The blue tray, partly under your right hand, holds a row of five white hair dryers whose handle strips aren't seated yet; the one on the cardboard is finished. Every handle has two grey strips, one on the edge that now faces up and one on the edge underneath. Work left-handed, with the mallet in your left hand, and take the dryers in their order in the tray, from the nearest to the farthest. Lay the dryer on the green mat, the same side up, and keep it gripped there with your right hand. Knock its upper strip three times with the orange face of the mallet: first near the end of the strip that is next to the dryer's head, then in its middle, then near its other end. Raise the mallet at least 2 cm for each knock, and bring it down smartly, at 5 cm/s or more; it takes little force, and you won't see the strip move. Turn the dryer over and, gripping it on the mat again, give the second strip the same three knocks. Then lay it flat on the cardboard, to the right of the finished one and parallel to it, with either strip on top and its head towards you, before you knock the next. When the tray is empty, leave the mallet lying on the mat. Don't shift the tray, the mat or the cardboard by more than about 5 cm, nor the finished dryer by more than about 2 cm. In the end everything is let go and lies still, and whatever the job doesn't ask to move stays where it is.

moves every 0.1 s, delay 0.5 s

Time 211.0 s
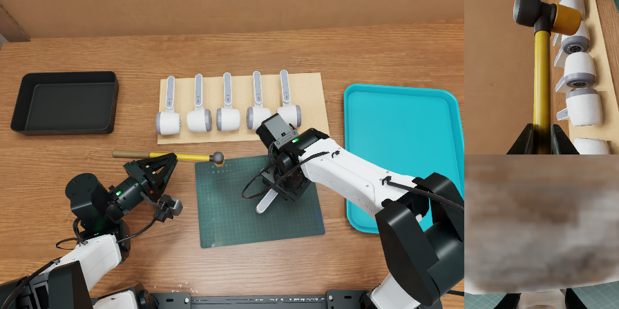C569 R524695306489599498577507437021 L466664316569516571499598480013

R499499501501500501540
R500501500500500500524
R500502499499500500517
R500502499499500500506
R500502499
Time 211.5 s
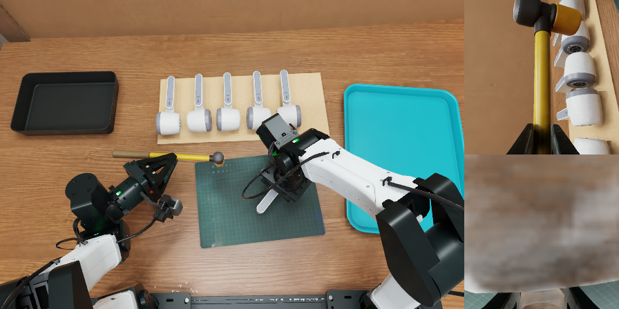C569 R524695306489599499577508437058 L466664316569516571499598480013

R500502499
R500502499
R504501504495499503500 L507500497501502501490
R507500508492499506500 L515501495501505502490
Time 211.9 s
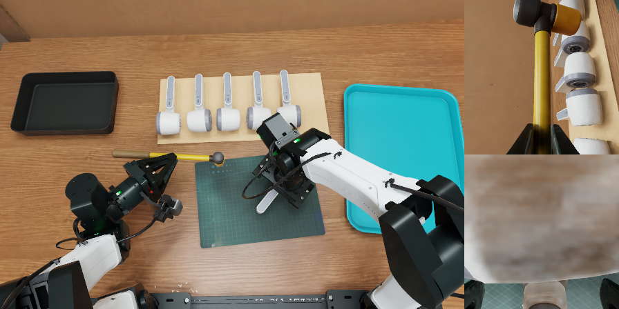C569 R524694306488599499577508437082 L466664316569516571499598480013

R510499515487498511500 L527502492501509503490
R509497521485497515500 L535503489502512504490
R507495524484495518500 L538503488503513505490
R505495523484494520500 L537504488503512506490
R498496518490494517500 L524503492502508505490
R497496516493495516500 L520501494503506504490
R498495513492495515500 L519499496504506504490
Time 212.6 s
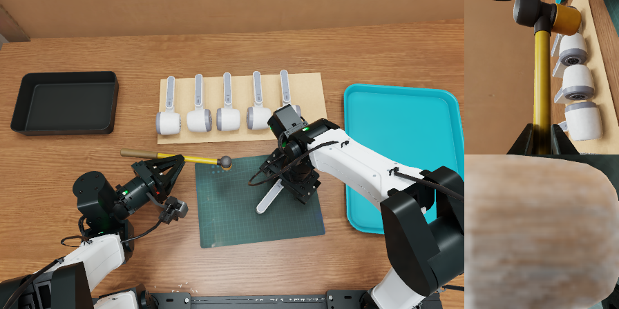C569 R529694309484598487575504434082 L474665314575516564495598480013

R499496515492496514500 L522498496504507503490
R499499514495497512500 L516498499504505503490
R496499510499498509500 L513498500503504503490
R494498506500498507500 L511497502503503502490
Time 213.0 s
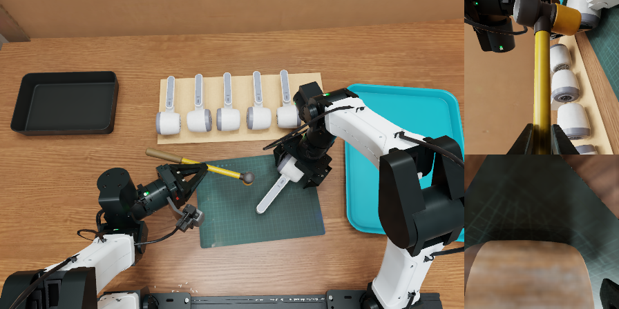C569 R533694314472592472576503435082 L484667310582520554489598481013

R495498505500499505500 L511496503503504502490
R496499505500500504500 L510495504503503502490
R497499505500500504500 L510494505504503502490
R498500504 L510494505504503502490
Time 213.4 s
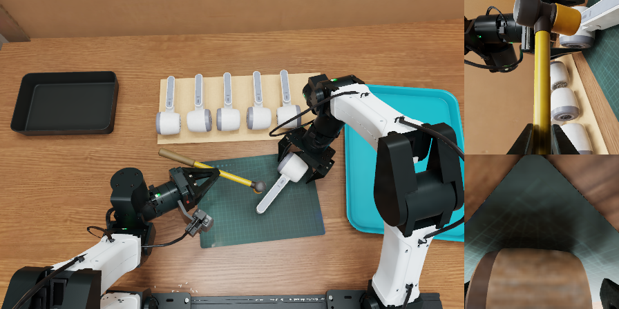C569 R534693317465587465577505437082 L490667307585521548485598484013

R499501502 L509494505504503501490
L507494505504502501490
L505494506503501501490
L503492507504501501490
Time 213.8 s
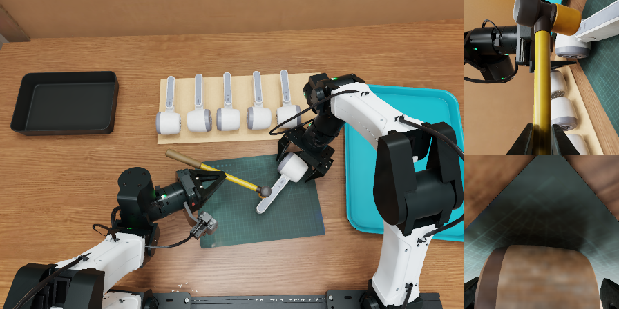C569 R533692318463586465577508437082 L493668306586522545483597484013

L502492508504501500490
L502492507504501500490
L502492507504501500490
L502493505503500500490
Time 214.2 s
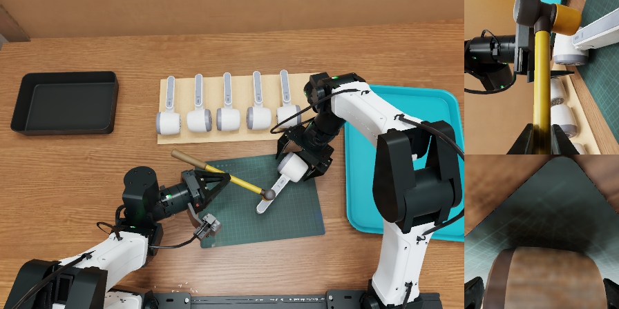C569 R533693318461585465577509437082 L495669305587523543482597484013

L501496503
L501498501
L500498501
hold
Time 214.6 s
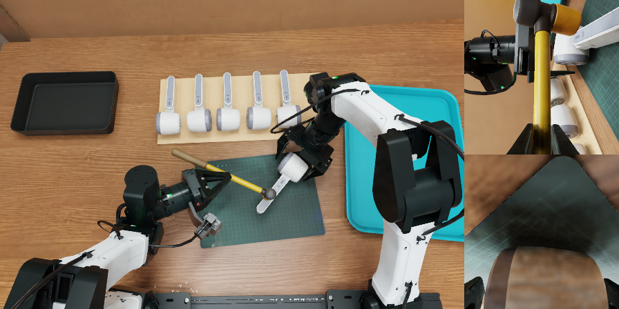C569 R533693318461585465577509437082 L495668306587523543482597486013

hold
hold
R500500500500500499460
R500500500500500499460
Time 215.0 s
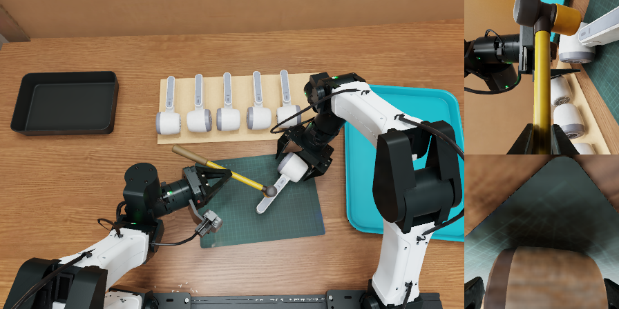C569 R533693318461585465577509437082 L496667307587522543482597487013

R500500500500500499460
R500500500500500499460
R500500500500500499460
R500500500500500499460
hold
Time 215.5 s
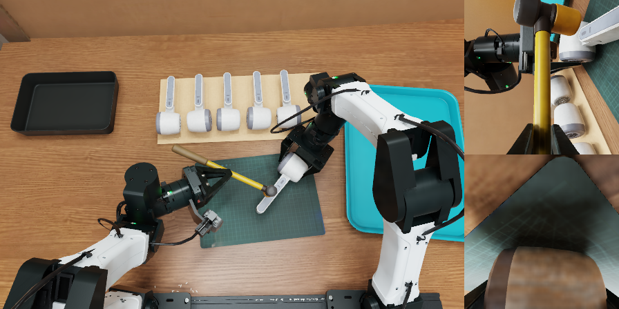C569 R533693318461585465577509437051 L496667307587522543482597487013

hold
hold
hold
R501501500 L505499506
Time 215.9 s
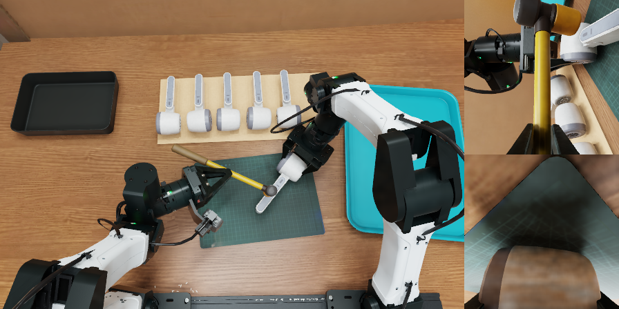C569 R533693318462585465577509437051 L496667307587522544482597488013

L511499513499500499490
L516499521
L518502526496499498490
L516502524496498498490
L513503521496498498490
L507519512491498500490
L502534506487498502490
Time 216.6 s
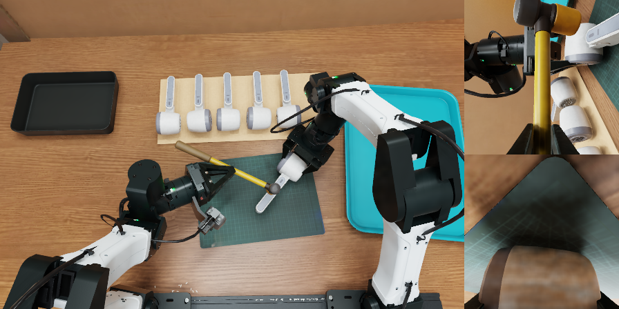C569 R533693318462585465577508437051 L499666310588521542482598489013

L499545499484498503490
L499548496484499504490
L499518499494499501490
L500488502504499498490
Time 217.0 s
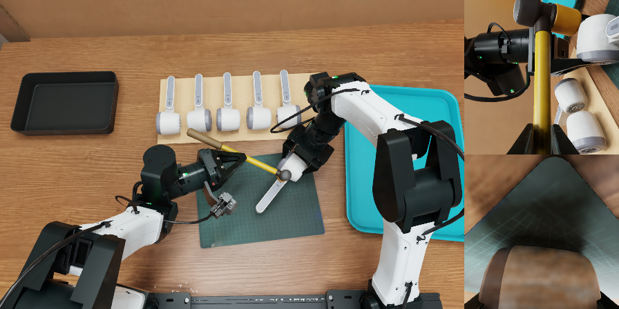C569 R533693318462585465577508437051 L504666317588521542483598486013

L500483502506500499490
L492475493509500498490
L485473484511500498490
L482477478510500498490
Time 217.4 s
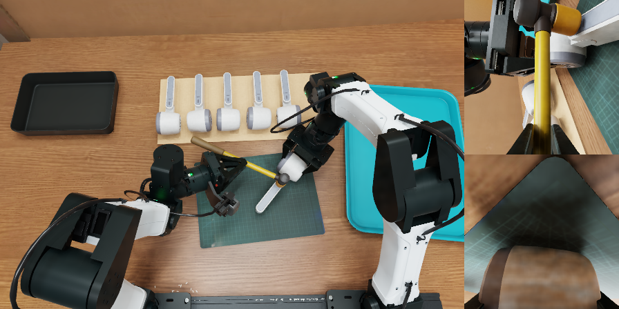C569 R533693318462585465577508437051 L504677316587530539480594472013

L484506478500501500490
L489533480490502502490
L493536483489502502490
L494543483485502503490
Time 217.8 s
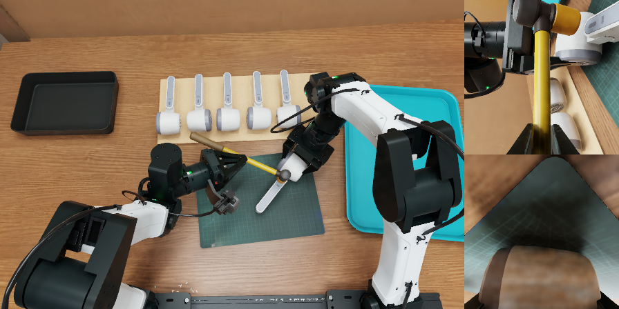C569 R533693318462585465577508437051 L503669316587523543483597482013

L495546483484502503490
L496539485486502502490
L497511489496501500490
L497486493506501498490
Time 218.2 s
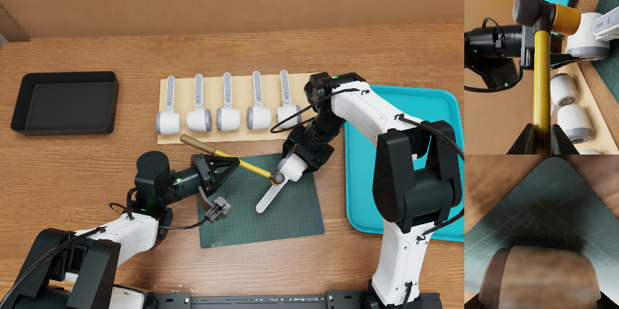C569 R533693318462585465577508437051 L499670313587524543482597482013

L497484494506501498490
L490479486510501498490
L482479477511501499490
L480480473512502499490
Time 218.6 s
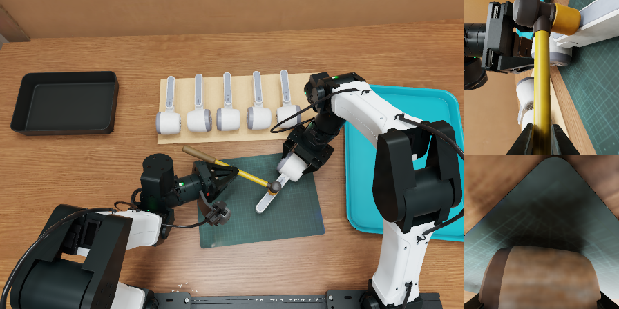C569 R533693318462585465577508437051 L499678312587530540480594473013

L486505476501503500490
L492533478489504501490
L495540481485503502490
L496544480483502502490
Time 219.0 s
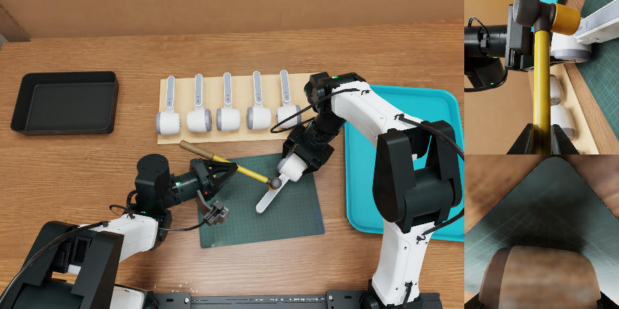C569 R533693318462585465577508437051 L497669311586523545482597484013

L497545480482502501490
L497540481483502501490
L498511487496502499490
L499486492507502499490
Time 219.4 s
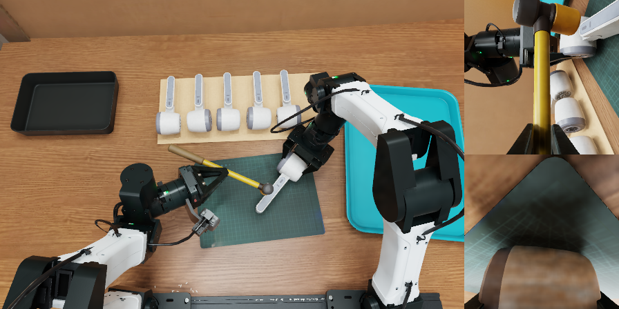C569 R533693318462585465577508437051 L493671307587524544481597483013

L499483493508502499490
L498474493512501498490
L498472492513501498490
L498477491510501498490
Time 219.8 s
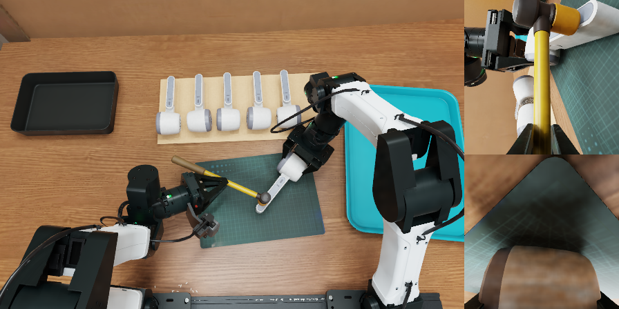C569 R533693318462585465577508437051 L493678305586530540480594472013

R499494501501500501490 L494482497507498498490
R499488503504500501490 L490488502504494497490
R498475507509500502490 L482496513499487496490
R498461510513500503490 L475505521493482495490
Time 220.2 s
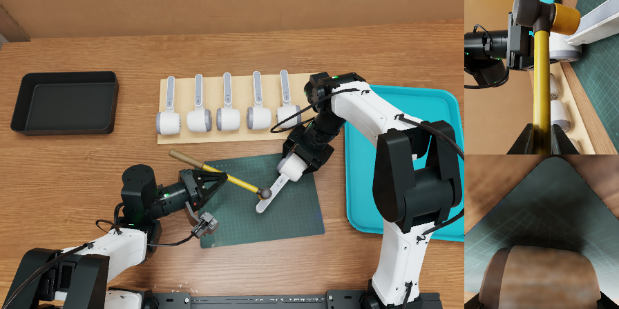C569 R533693318462585465577508437051 L493668306587522544482598488013

R498449508519499500490 L470514526487477494490
R496443505524498497490 L469519529485475493490
R497445500525498493490 L468517531486474493490
R496449496524497491490 L466518533485474492490
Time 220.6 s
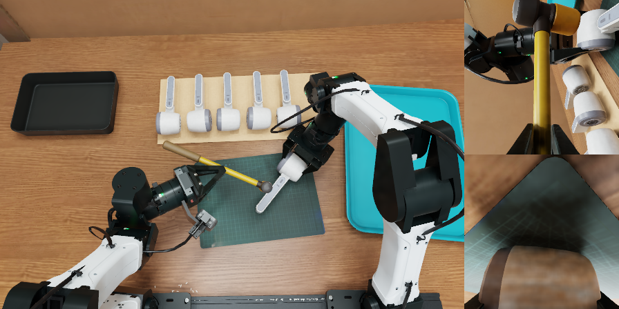C569 R533692318462585465577508437051 L492659308586513550484599500013

R498457495524498490490 L469514530488476493490
R500464496524499489490 L472509528491479494490
R502468496524499488490 L480504520495485496490
R503470496524499488490 L485502513497490497490
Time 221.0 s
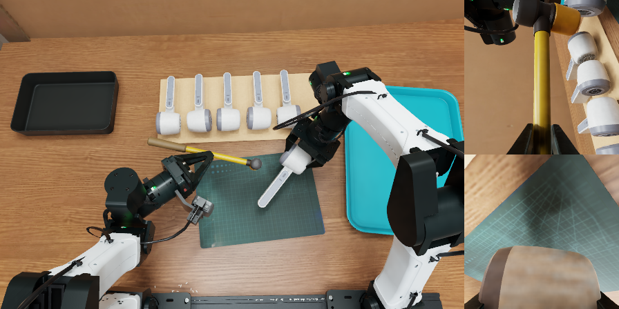C569 R533679320465592483579519441051 L484661317574514566491599489013

R504473497524500488490 L490502507498494498490
R504474497525500489490 L492502505499496499490
R504475497525500488490 L493502505499496499490
R505475497525500488490 L493502505500497500490
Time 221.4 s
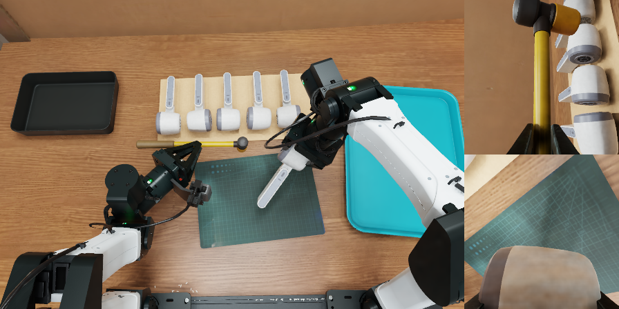C569 R531668318475597504583524450051 L478664324561518577499598478013

R506477499526500488490 L495501504
R507479499526500488490 L497501502
R508481498526501488490
R508482499526501488490
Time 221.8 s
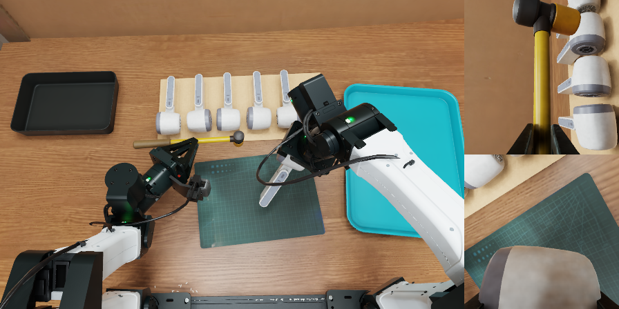C569 R530663316485595527588525459051 L476664325559518579501597477013

R508483499527501488490
R509484499527501488490
R509486498527501487490
R510486498527501486490
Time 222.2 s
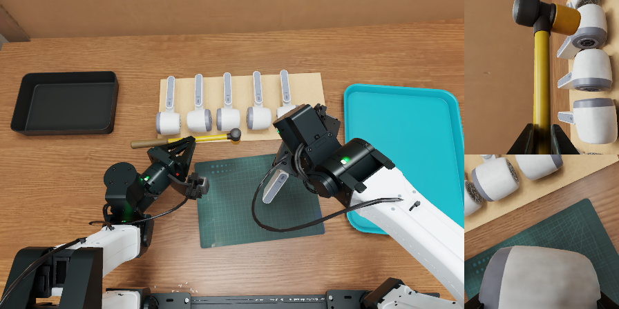C569 R529660314494587549592524469051 L475664326557518580501597477013

R510487498527501486490
R511487498527501485490
R511487497526501485490
R511489496526501484490
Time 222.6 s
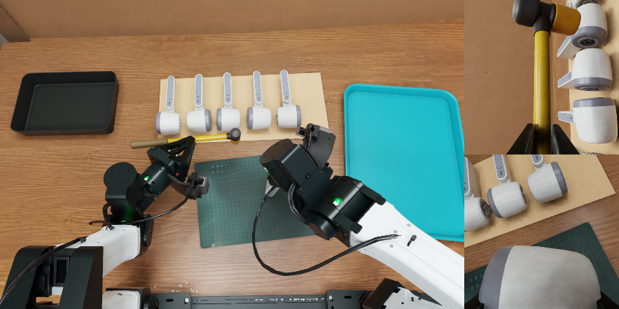C569 R528660313500572569595522477051 L475664326557518580501597477013

R511491496526502484490
R512494494525502482490
R512500493522503479490
R512507493518503477490
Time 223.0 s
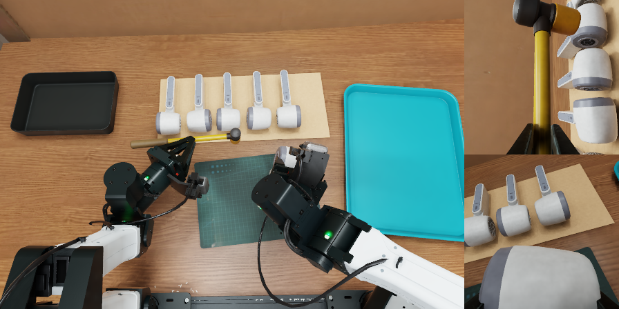C569 R527661312504551586597518485051 L475664326557518580501597477013

R512508494511503478490
R510510495504503479490
R506506497502502485490
R502504498502501491490
